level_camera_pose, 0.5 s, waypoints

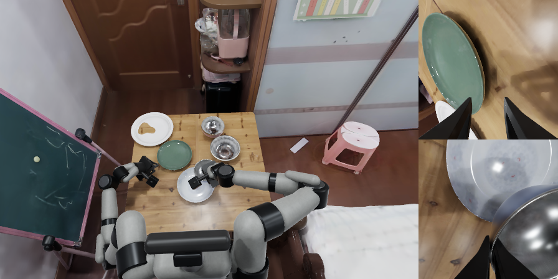R 4 1037 482, -7 99 13, -48 -15 87, 4. L -273 1096 577, 49 75 44, -55 66 -51, 32. Camera 1148, -1 83 56, 100 1 0
R501759371493599513452485587004 L432774394549575544445566449032

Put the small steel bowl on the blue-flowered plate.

R489771363490599514447483583000 L431774396549575545446566448033
